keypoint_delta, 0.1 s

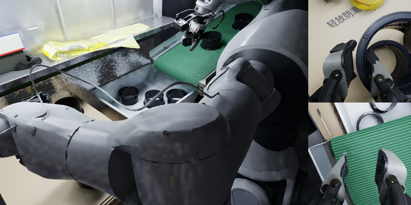R 156 378 940, -30 95 -6, -47 -10 88, 39. L -275 467 444, -15 76 63, 94 -7 32, 12. Camera 746, 0 59 81, 100 0 0

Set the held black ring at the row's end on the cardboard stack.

R522497527494500502501498514 L490499469478503493502501499
